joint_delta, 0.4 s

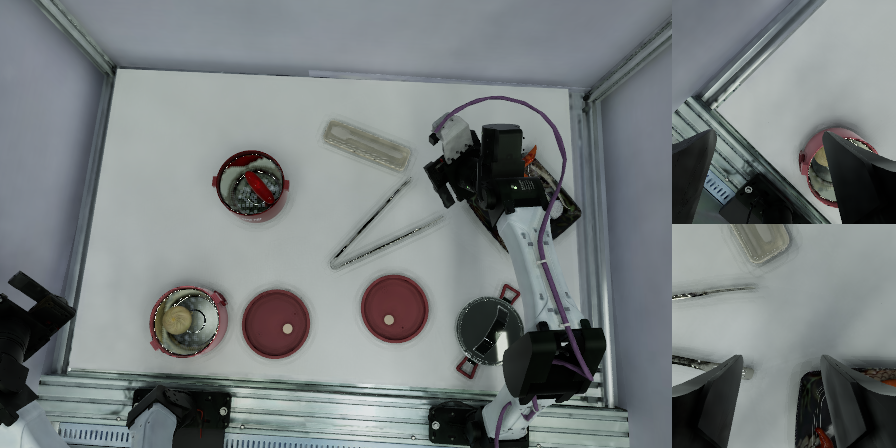R joints 6 119 101 -41 -18 -32, 496 -213 130, 47 36 -80, 67 -74 6, 66. L joints 46 61 72 -62 0 0, 170 488 256, 44 46 -77, 72 -69 0, 89. Camera 197 -1 1009, 21 1 -98, 6 -100 0

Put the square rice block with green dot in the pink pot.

R400510524406437416501 L500500500500500500501
